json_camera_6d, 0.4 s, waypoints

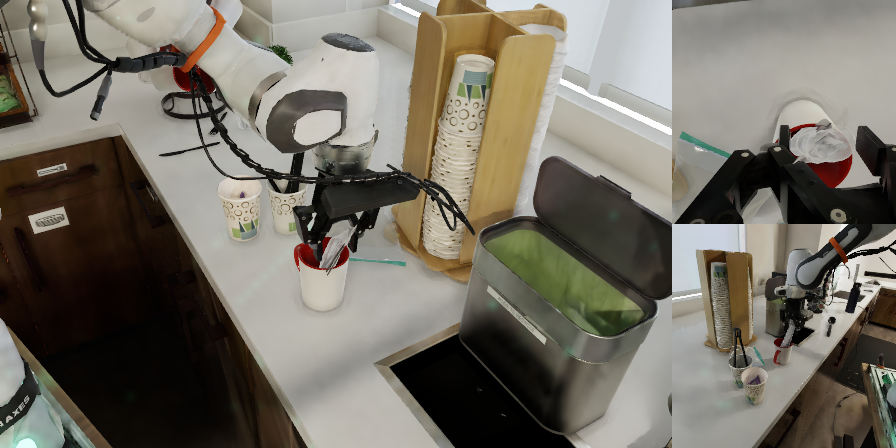R -1 42 930, -5 79 61, -91 21 -34, 54. Camera 749, 1 -80 -61
{"arm": {"position": [-0.001, 0.042, 0.930], "rotation": [0.402, 0.578, -0.711, -0.915, 0.214, -0.343], "gripper": 0.054}}

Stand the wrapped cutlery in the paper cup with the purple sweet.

{"arm": {"position": [0.000, 0.047, 0.929], "rotation": [0.394, 0.562, -0.727, -0.919, 0.226, -0.323], "gripper": 0.001}}
